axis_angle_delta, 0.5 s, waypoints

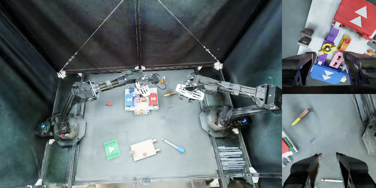R 97 -256 152, -1 0 -100, -48 -88 0, 28. L 203 3 67, -1 0 -100, -93 -37 1, 51. Camera -269 8 1036, 44 -1 -90, -5 -100 -2

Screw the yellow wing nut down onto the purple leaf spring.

right position: 0.0 0.0 0.0; rotation: 0.62 0.65 0.44 0.1; gripper: 2.8
left position: 0.3 -0.2 0.2; rotation: 0.00 -0.01 1.00 63.3; gripper: 5.2
